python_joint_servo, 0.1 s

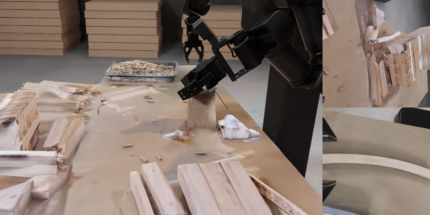R joints 125 -84 -61 -63 2 -50 27, 106 -612 83, -2 26 -97, 99 11 1, 60. L joints 24 7 25 -153 -19 70 -54, 357 339 256, 79 -18 -58, -24 -97 -3, 107. Camera 509 1227 580, -11 -92 -38, -99 12 0
right.servo_j([2.174, -1.466, -1.073, -1.100, 0.035, -0.867, 0.469])
right.gripper.move(0.060)
left.servo_j([0.427, 0.128, 0.434, -2.662, -0.332, 1.223, -0.947])
left.gripper.move(0.107)

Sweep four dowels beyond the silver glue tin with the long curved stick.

right.servo_j([2.222, -1.570, -1.003, -1.021, 0.037, -0.859, 0.351])
right.gripper.move(0.056)
